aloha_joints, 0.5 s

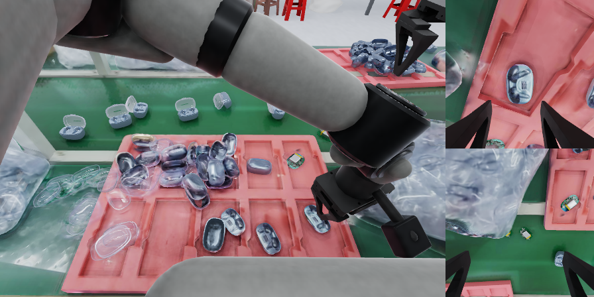R joints -106 57 -87 -67 27 -89 -99, 409 -272 290, 0 -1 -100, 0 100 -1, 89. L joints -97 10 -89 -123 8 37 -61, 268 -142 86, 6 0 -100, -41 91 -3, 46. Torso joints 454. Base. Camera 64 60 455, 70 0 -72, 1 -100 0
[-1.699, 0.176, -1.546, -2.150, 0.139, 0.640, -1.064, 0.51, -1.852, 0.989, -1.514, -1.174, 0.470, -1.559, -1.734, 0.99, 0.454, 0.000, 0.000, 0.000]

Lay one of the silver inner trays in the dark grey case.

[-1.682, 0.165, -1.575, -2.133, 0.120, 0.635, -1.057, 0.52, -1.852, 0.989, -1.514, -1.174, 0.470, -1.559, -1.734, 0.99, 0.455, 0.001, -0.001, 0.000]
